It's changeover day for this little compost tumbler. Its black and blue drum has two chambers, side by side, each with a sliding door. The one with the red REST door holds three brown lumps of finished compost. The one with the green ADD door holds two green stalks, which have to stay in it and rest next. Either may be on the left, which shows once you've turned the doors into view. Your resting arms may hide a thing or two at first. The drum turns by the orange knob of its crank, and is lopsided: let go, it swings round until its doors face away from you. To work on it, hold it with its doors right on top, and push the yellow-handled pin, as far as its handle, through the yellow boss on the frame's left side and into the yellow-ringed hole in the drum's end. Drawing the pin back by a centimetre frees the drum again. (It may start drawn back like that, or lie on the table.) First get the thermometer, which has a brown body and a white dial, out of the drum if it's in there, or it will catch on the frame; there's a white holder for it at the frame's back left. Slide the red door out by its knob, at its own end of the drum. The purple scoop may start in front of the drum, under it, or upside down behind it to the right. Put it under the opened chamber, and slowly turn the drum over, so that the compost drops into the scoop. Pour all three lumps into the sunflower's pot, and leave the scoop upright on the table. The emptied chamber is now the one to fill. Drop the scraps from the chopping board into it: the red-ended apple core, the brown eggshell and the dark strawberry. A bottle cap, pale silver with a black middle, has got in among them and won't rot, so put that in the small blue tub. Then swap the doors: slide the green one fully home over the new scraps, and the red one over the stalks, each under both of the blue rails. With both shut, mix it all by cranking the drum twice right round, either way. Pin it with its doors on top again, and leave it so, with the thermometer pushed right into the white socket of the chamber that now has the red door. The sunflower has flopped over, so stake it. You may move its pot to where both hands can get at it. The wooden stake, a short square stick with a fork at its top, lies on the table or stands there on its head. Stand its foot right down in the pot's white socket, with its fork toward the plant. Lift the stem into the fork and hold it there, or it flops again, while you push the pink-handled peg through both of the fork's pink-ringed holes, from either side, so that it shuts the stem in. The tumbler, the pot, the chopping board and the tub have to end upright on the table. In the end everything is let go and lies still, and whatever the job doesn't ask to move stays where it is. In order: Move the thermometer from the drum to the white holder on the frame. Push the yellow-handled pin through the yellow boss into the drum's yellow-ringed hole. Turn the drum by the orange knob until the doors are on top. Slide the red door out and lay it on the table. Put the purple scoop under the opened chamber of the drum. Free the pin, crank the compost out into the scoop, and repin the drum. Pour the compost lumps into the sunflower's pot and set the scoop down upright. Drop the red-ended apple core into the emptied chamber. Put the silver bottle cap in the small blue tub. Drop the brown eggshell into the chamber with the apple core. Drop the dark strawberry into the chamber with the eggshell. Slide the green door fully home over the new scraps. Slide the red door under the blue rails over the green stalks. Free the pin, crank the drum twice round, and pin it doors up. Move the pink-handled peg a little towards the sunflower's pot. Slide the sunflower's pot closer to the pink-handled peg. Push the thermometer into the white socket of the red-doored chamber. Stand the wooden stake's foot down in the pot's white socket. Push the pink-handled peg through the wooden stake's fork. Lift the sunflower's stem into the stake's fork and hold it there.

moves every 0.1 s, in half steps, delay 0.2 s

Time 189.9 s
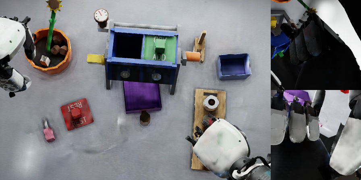C574 R547704267480597484562500421044 L445676308569572492511501599036

L504498499
hold
hold
R484518484
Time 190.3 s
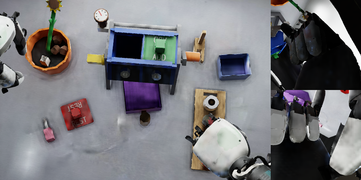C574 R547704268480597484562500421044 L443675309570571494509500600036

R468538468
R470550470
R482550482492498503500
R496538497
R502528502
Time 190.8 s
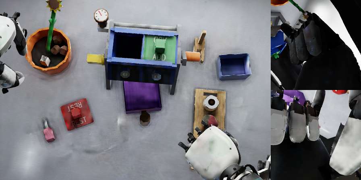C574 R543710265480597484561500421044 L443675309570571494509500600036

R500520500
R498514498
R498508498500500500460
R500502498500500500460
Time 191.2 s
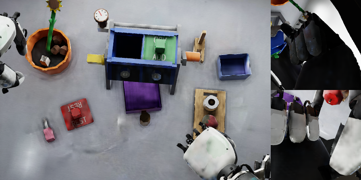C574 R544715265480597484561499421044 L443675309570571494509500600036

R500502498500500500468
R500500498500500500484
R500500498500500500484
R500500498500500500484
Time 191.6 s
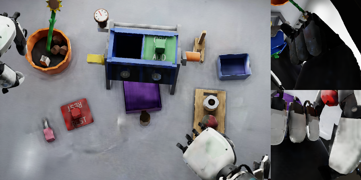C574 R543715265480597484561500421020 L443675309570571494509500600036

R500480498
R499458496
R500436500
R503424506
R503446508
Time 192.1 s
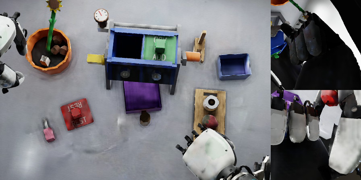C574 R543710264481597483562498422020 L443675309570571494509500600036

R503474506
R502494502
hold
hold
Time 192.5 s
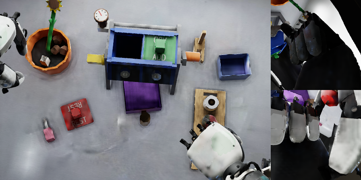C574 R544703265480597485561500421020 L443675309570571494509500600036

hold
R491472507502496504490
R486448516505492505490
R466426549511488511490
R447418575516486516490
R433416591518484518490
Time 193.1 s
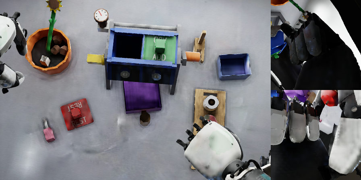C574 R541698266478596484565502424020 L443675309570571494509500600036

R425418592516482516490
R419422593513482510490
R415426594511482507490
R414434598510482499490
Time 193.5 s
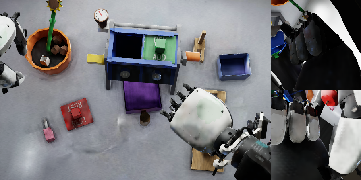C574 R527681284468594489572517432020 L443675309570571494509500600036

R410440598508482497490
R404450599501484494490
R400456598497488492490
R400464600495494489490
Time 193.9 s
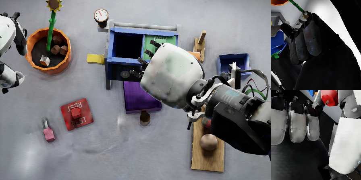C574 R515672300471595491578518440020 L443675309570571494509500600036

R398470602492498487490
R428518568488500483490
R455562528484502484490
R480558503487500490490
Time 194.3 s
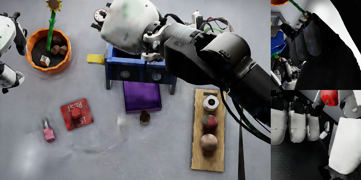C574 R501667319479597486580509440020 L443675309570571494509500600036

R494530499493500495490
R498504502500500500530
R499496504502500500530
R500498502500502500523
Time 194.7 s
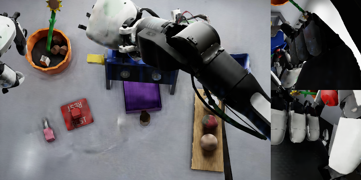C574 R497675320485597479580499440021 L443675309570571494509500600036

R500498502500500500513
R502498502500500500509
R502500502500502500507
R500500500500500500505
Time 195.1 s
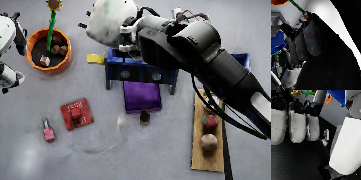C574 R497675321485597479580500440037 L443675309570571494509500600037

R500500500500500500505
hold
hold
hold
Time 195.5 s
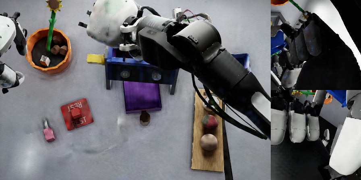C574 R497675321485597479580500440039 L443675309570571494509500600037

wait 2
R500492500
R500486500
R498470500
R500462500
R517454472504508518506
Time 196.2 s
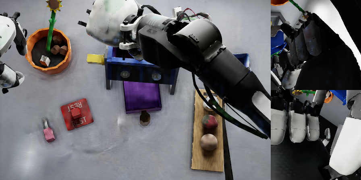C574 R497673320484596478579500439039 L443675309570571494509500600037

R531454442507516535506
R568486417508524547507
R599516411507532554506
R628554413503524542507
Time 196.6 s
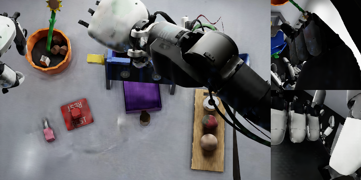C574 R497664313465592481573514434041 L443675309570571494509500600037

R643572421504516530506
R647584449498494512507
R654594472503472492506
R653612484495462476507
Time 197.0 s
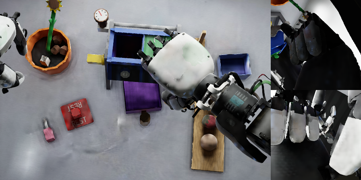C574 R515672298438578489555533423043 L443675309570571494509500600037

R665636495485460462506
R661644514478470452506
R637632531476482455505
R571594531482486468505
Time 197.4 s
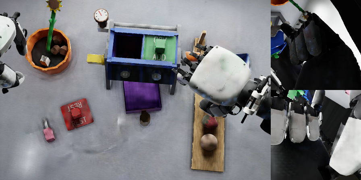C574 R536687297448582475570525434046 L443675309570571494509500600037

R514570516483484480505
R489538505491488491500
R486516504498494496500
R494504501
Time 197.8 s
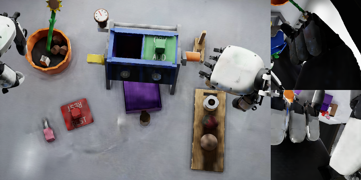C574 R551705301469587461579501439047 L443675309570571494509500600037

hold
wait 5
R487520490
R473540477
R481548478
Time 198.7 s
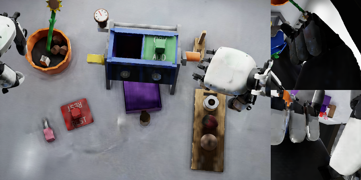C574 R550706302470587460580500440047 L443675309570571494509500600037

R488544487
R495536495
R500528498
R498520498
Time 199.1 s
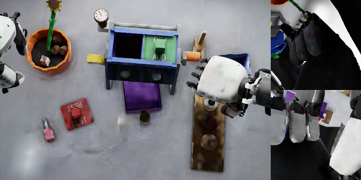C574 R547714299471587460580500440047 L443675309570571494509500600037

R498512498
R494506497500500500460
R496504497500500500460
R498502498500500502464
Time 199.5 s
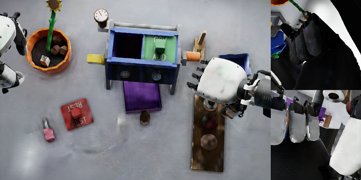C574 R548717300471587460580499440043 L443675309570571494509500600037

R498502496498500502473
R498502496498500500473
R496502497500498500473
R498480498
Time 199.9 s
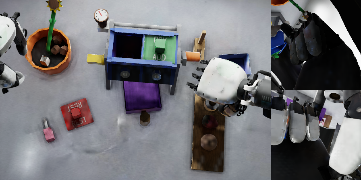C574 R548717300470587461579500439032 L443675309570571494509500600037

R500458498
R498436500
R503422508
R505446509
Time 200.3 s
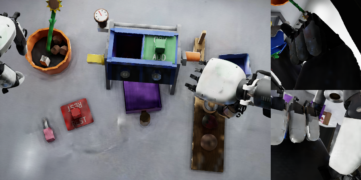C574 R547713298471586458580499440032 L443675309570571494509500600037

R505474509
R504494501
hold
hold
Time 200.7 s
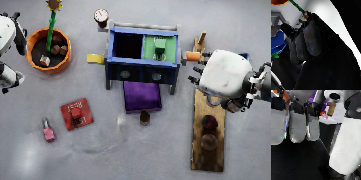C574 R547705299470587460580500440031 L443675309570571494509500600037

hold
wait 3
R509484511512508498490
R517470522524516497490
R547476569520554497490
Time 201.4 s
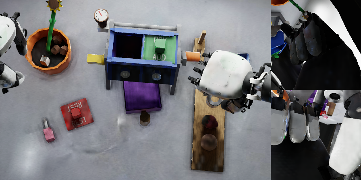C574 R547705300471588462580500440031 L443675309570571494509500600037

R573490612514590500490
R581506613495576511490
R569516584477548527490
R537546552485516508490
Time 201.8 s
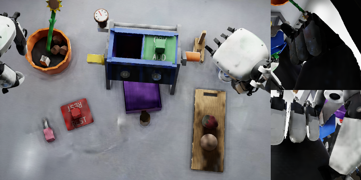C574 R556701314460590485551508414031 L443675309570571494509500600037

R506578517489500491490
R479562495491494493490
R475530493494494499490
R488508498498496500518
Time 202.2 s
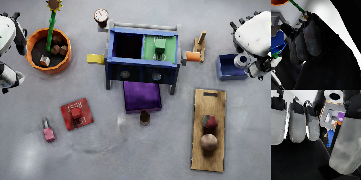C574 R565709323454587483537501407031 L443675309570571494509500600037

R498504500500498500518
R498504500500500500513
R498504498500500500508
R498504498500500498506
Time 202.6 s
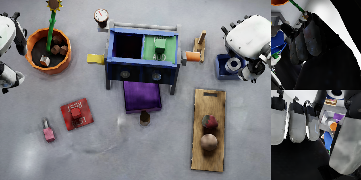C574 R562711322453586481539500408034 L443675309570571494509500600037

R500504498500500498506
R502504498500500498505
R502504498500500498505
R500504498500500500505
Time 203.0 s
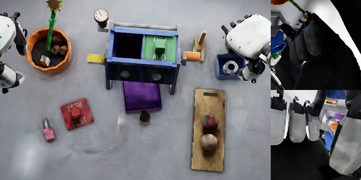C574 R562711323453586481538501408036 L443675309570571494509500600037

R500502498500500500505
R502502498498500498505
R502502498498500498505
R500502500500498500505
R500502500500498500505
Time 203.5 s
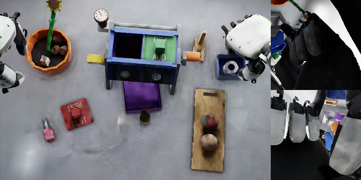C574 R562711323453586481538500408037 L443675309570571494509500600037

R500502498500500500505
hold
hold
R500494500
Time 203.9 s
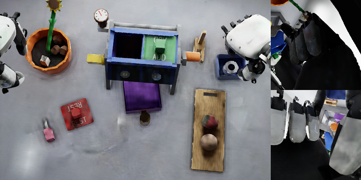C574 R562711323453586481539501408037 L443675309570571494509500600037

R500486500
R505468507502504498500
R508450515504510499500
R492444487501488508508
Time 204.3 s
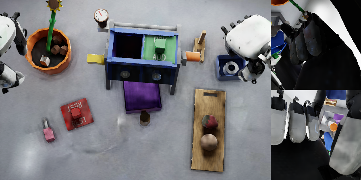C574 R563711322455587480538499408038 L443675309570571494509500600037

R480446452494464517508
R467470414488444516510
R460490394489436507509
R457492385495430505510
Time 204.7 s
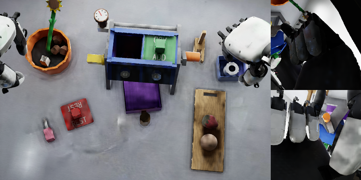C574 R559705315456584470552496415041 L443675309570571494509500600037

R457486385501424504508
R461474388509422507509
R470464393517422510508
R480486422511442509507
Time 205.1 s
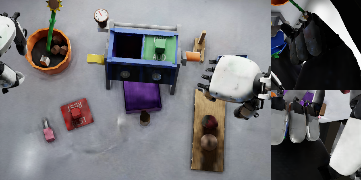C574 R551706290481584450591495458047 L443675309570571494509500600037

R490512451502462504505
R498514484500484502505
R494498497501496504505
R495488507
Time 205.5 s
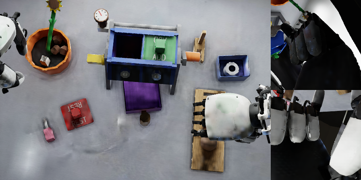C574 R549707278496586450599498487049 L443675309570571494509500600037

R495484509
R495486509
R495486509
R497488506
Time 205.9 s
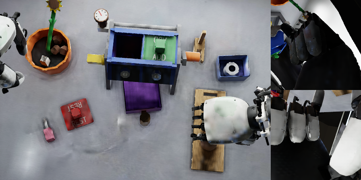C574 R549708277497586449599497489050 L443675309570571494509500600037

R499492504
R500496502
hold
hold
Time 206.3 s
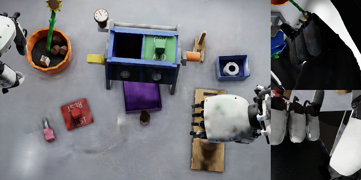C574 R548707278495587450599499488050 L443675309570571494509500600037

hold
R480518484
R464538468
R476546473
R494546487
R502536500
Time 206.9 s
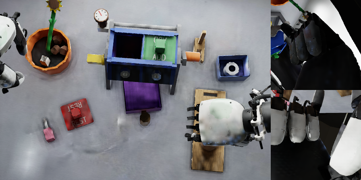C574 R544711275494587451599500488050 L443675309570571494509500600037

R502530500
R500522498
R500516498
R500510498498500500460
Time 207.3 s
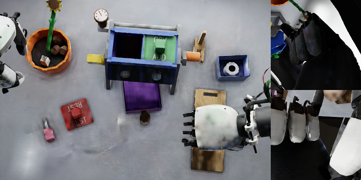C574 R545716276494587451599500488050 L443675309570571494509500600037

R500504500498500500460
R500504500498500500461
R500502498500498500470
R500502498500500498470
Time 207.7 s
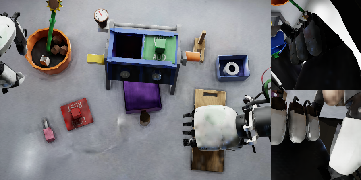C574 R545717276494587450599500488035 L443675309570571494509500600037

R500502498500500498470
R500480500
R500460498
R498438500
